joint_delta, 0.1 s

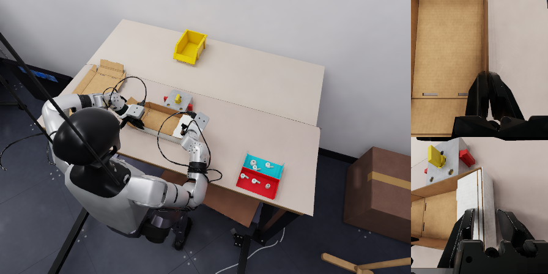R joints -30 -28 4 -9 97 55 -51, 336 -89 52, 60 36 -72, -2 -89 -46, 30. L joints -77 67 -88 4 -46 12 -48, 283 99 40, 2 -58 -82, -100 -2 -1, 3. Camera -145 -360 937, 46 19 -86, 38 -92 0

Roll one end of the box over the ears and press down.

R483541590448393495390494 L499499500495498504501497
